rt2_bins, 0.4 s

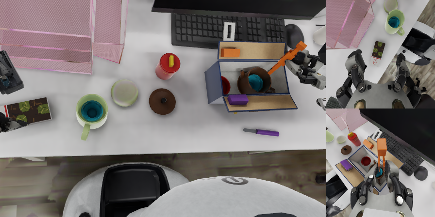R 429 -340 202, 60 60 -53, 70 -71 0, 18. L 299 351 193, 29 -50 -82, -87 -50 0, 88. Camera 151 189 851, 20 -24 -95, -4 -97 24

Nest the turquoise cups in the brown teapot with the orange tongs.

0 127 129 130 128 128 129 222 128 128 128 128 128 128 68
